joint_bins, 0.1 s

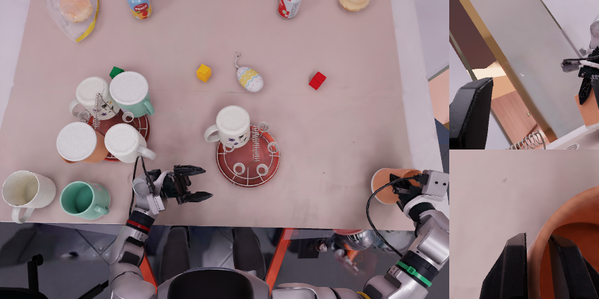R joints 1 -76 -33 32 47 51 48, 253 -455 114, 77 2 -64, -15 -97 -21, 12. L joints -28 24 -26 19 -54 -57 -75, 234 21 196, -8 -84 54, -81 -26 -53, 54. Camera 137 -5 853, 26 -3 -97, -2 -100 2

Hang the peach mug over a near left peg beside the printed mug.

127 133 127 120 133 128 130 0 128 128 128 128 128 127 128 169
